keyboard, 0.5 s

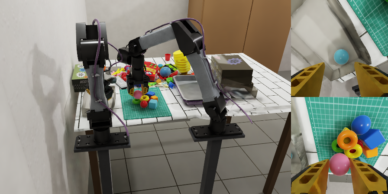R -38 540 1028, -3 100 1, 98 2 22, 41. L -211 533 977, -3 99 13, 84 9 -53, 64. Camera 603, 0 48 88, 100 0 0

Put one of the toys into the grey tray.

R> d126 r7 w17 k3 l4 x41 L> d63 r50 w46 k4 e6 l1
